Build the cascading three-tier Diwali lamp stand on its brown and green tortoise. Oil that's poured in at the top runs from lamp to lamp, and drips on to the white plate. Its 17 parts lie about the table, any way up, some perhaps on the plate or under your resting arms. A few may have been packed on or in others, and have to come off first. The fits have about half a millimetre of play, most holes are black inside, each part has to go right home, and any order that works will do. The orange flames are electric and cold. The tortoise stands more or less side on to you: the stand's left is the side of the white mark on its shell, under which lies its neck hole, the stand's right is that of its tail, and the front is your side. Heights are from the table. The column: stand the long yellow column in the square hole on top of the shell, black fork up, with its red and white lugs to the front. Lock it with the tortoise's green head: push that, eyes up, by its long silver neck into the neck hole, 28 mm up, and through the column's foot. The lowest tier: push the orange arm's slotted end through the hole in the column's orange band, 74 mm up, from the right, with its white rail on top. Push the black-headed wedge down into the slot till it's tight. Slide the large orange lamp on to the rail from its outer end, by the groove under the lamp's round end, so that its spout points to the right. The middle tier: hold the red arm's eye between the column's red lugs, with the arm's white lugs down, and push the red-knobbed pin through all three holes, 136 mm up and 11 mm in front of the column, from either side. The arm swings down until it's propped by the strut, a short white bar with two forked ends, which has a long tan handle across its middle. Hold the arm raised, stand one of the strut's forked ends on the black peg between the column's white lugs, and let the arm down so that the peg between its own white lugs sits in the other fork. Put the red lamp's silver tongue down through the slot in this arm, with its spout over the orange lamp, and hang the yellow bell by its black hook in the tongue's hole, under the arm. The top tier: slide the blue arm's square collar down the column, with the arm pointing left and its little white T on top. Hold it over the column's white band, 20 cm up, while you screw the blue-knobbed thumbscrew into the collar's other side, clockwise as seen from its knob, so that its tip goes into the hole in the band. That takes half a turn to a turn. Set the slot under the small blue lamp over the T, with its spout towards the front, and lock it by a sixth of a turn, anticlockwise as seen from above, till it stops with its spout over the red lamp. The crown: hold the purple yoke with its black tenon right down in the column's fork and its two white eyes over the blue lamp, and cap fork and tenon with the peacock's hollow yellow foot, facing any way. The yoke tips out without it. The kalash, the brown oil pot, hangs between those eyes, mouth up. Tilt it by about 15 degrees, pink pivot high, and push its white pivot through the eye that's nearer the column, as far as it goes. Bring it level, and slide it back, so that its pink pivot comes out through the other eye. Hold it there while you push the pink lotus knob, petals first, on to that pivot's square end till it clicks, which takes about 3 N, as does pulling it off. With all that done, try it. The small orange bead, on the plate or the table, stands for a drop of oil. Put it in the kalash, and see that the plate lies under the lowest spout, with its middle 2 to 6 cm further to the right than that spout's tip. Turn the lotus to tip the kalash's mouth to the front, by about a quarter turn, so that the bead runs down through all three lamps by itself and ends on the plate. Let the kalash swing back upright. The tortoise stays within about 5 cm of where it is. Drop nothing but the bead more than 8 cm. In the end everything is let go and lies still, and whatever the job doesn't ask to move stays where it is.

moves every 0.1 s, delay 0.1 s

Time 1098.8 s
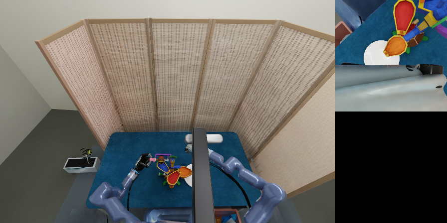C546 R541739373490598482422504563021e612671294 L466757373584446496511510599020e412716307

L501501498511500499490
L501501498506500500490
L501501498
L501501498
L501501498
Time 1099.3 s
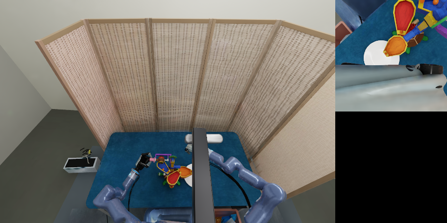C546 R541739373490598482422504563021e612671294 L466757373584446490510497599020e414723306

L500501498
L500501498
hold
hold
hold
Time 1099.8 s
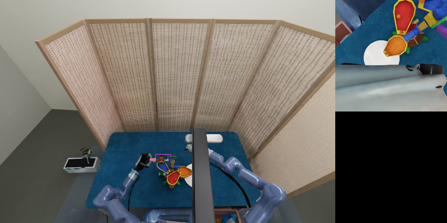C546 R541739373490598482422504563021e612671294 L466757372584446490510498599020e413723306

L501500499500500500518
L501500499500500500518
L501500500500500500514
L498500502
L498500502
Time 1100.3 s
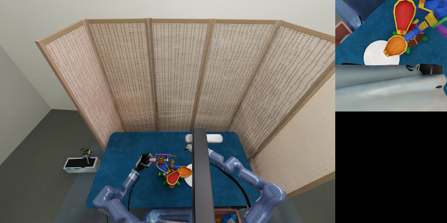C546 R541739373490598482422504563021e612671294 L466757372584446489511498599028e413723306

hold
hold
hold
hold
L496500500
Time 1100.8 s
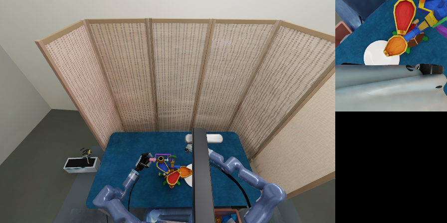C546 R541739373490598482422504563021e612671294 L466757372584447490511497599028e413724306

L492501500
L486502500
L484501500
L487501500
L490501500
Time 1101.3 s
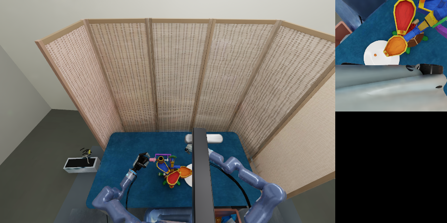C546 R541739373490598482422504563021e612671294 L460758373584446490510498599028e413724305

L491501500
L492501499
L494501499
L494501500
L494501500
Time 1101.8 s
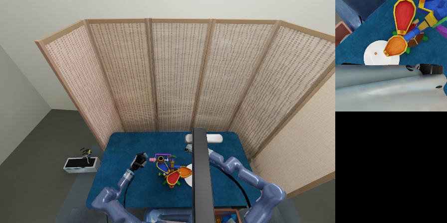C546 R541739373490598482422504563021e612671294 L456758373584446490510498599028e412725304

L494501500
L496500499
hold
hold
hold
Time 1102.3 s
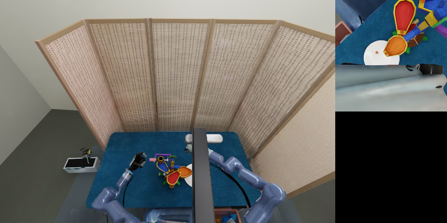C546 R541739373490598482422504563022e612671294 L454759373584446490510498599028e412726303

hold
hold
hold
hold
hold
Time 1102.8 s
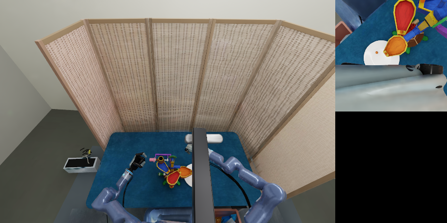C546 R541739373490598482422504563022e612671294 L454758373584446490510498599028e412726303

hold
hold
hold
hold
hold
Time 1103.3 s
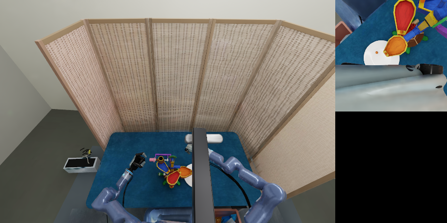C546 R541739373490598482422504563022e612671294 L454758373584446490510497599028e412726303

done
